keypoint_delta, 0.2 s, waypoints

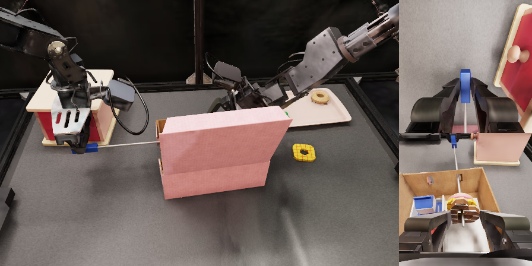R 8 471 494, -80 60 -2, -3 0 100, 42. L -233 460 451, 0 100 0, -16 0 99, 14. Camera 530, 0 69 73, 100 0 0

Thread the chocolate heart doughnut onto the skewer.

R500500500498499542500499459 L500500500502500486498500514
